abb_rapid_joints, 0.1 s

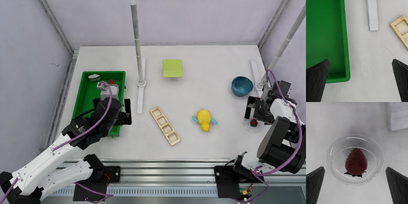R joints -27 81 46 -35 -4 -11, 239 -422 48, 34 -9 -94, -27 -96 0, 84. L joints -46 45 47 -43 -31 -28, 211 193 201, 81 -12 -57, -9 -99 7, 85. Camera -171 20 941, 50 4 -87, 1 -100 -4
T_ROB_R: MoveAbsJ [-27.3,80.6,45.8,-34.5,-4.5,-10.7], vmax, fine, tool0;
T_ROB_R: g_MoveTo 84.2;
T_ROB_L: MoveAbsJ [-46.4,45.3,47.2,-43.2,-30.7,-28.1], vmax, fine, tool0;
T_ROB_L: g_MoveTo 85.4;

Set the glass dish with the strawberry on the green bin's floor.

T_ROB_R: MoveAbsJ [-27.0,82.2,43.5,-31.3,-4.0,-10.5], vmax, fine, tool0;
T_ROB_R: g_MoveTo 85.3;
